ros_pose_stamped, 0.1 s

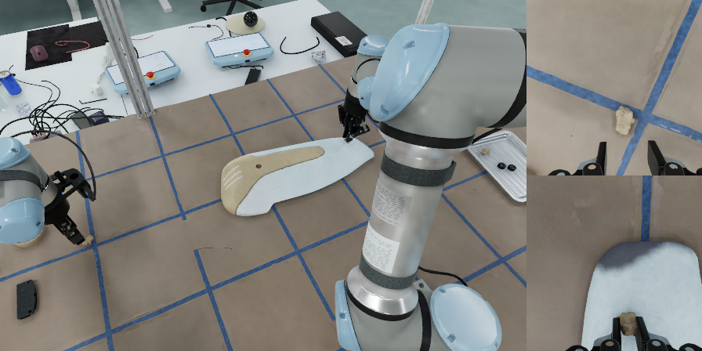R 576 -559 63, 0 0 -100, -100 -1 0, 17. L 566 267 55, 0 0 -100, -92 -39 0, 40. Camera -3 1 828, 56 -26 -79, -41 -91 0
right_pose: {position: {x: 0.5761, y: -0.5594, z: 0.0628}, orientation: {x: 0.709, y: -0.705, z: 0.000, w: 0.001}}
right_gripper: {position: 0.0166}
left_pose: {position: {x: 0.5659, y: 0.2675, z: 0.0546}, orientation: {x: 0.834, y: -0.551, z: 0.001, w: 0.001}}
left_gripper: {position: 0.0396}

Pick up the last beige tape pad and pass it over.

right_pose: {position: {x: 0.5755, y: -0.5598, z: 0.0657}, orientation: {x: 0.709, y: -0.706, z: -0.001, w: 0.002}}
right_gripper: {position: 0.0000}
left_pose: {position: {x: 0.5660, y: 0.2674, z: 0.0488}, orientation: {x: 0.834, y: -0.552, z: 0.001, w: 0.001}}
left_gripper: {position: 0.0393}
